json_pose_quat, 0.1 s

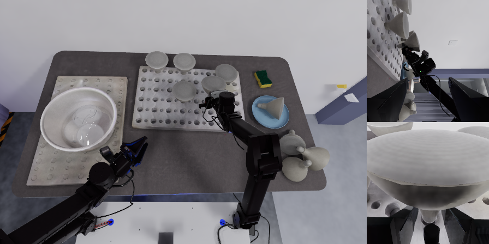R 558 -216 78, 83 16 -53, 19 -98 0, 33. L 263 83 213, 75 -67 0, 0 0 100, 62. Camera 2 -2 925, 44 -7 -90, -2 -100 7
{"right": {"position": [0.558, -0.216, 0.078], "rotation": [0.046, -0.870, -0.082, -0.484], "gripper": 0.033}, "left": {"position": [0.263, 0.083, 0.213], "rotation": [0.646, 0.644, 0.290, 0.288], "gripper": 0.062}}

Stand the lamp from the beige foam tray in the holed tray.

{"right": {"position": [0.556, -0.216, 0.069], "rotation": [0.041, -0.872, -0.079, -0.482], "gripper": 0.000}}
